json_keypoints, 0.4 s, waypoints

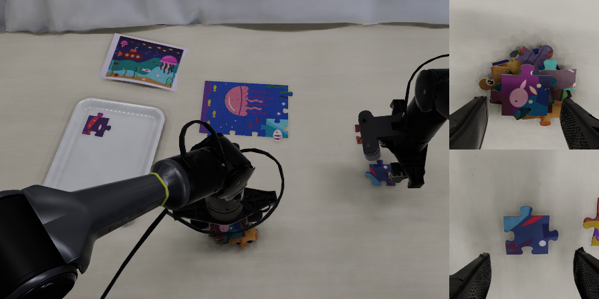R 354 -308 58, 0 -3 -100, 100 0 0, 63. L 237 -1 59, 1 -2 -100, 14 -99 3, 62. Camera 4 -1 754, 47 0 -88, 1 -100 0
{"right": {"points": [354.3, -304.5, 177.6, 312.3, -307.7, 57.8, 395.4, -307.6, 57.5]}, "left": {"points": [235.4, 2.4, 178.9, 243.1, -41.1, 60.1, 231.3, 40.0, 57.9]}}

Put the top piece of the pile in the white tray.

{"right": {"points": [354.3, -304.5, 177.6, 312.4, -307.7, 57.8, 395.3, -307.6, 57.5]}, "left": {"points": [232.4, 2.2, 165.7, 239.5, -40.4, 46.6, 227.8, 40.4, 44.9]}}
